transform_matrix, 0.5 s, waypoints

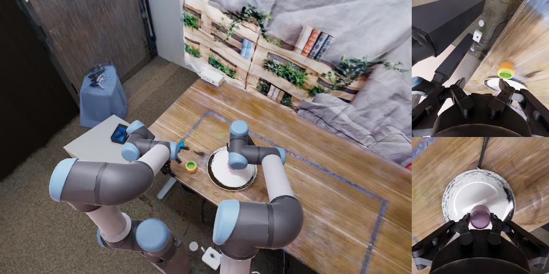R 511 182 87, 0 0 -100, -53 -84 0, 50. L 311 383 113, 6 -70 -71, 90 35 -27, 85. Camera -93 -58 1262, 46 31 -83, 56 -83 0
right matrix: 0.845 -0.535 -0.002 0.511 -0.535 -0.845 -0.004 0.182 0.001 0.004 -1.000 0.087; gripper: 0.050
left matrix: -0.439 0.896 0.059 0.311 0.621 0.351 -0.701 0.383 -0.649 -0.271 -0.711 0.113; gripper: 0.085

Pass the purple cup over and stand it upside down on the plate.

right matrix: 0.845 -0.535 -0.001 0.511 -0.535 -0.845 -0.004 0.182 0.001 0.004 -1.000 0.087; gripper: 0.010
left matrix: 0.169 0.984 -0.058 0.373 0.977 -0.175 -0.126 0.366 -0.134 -0.035 -0.990 0.084
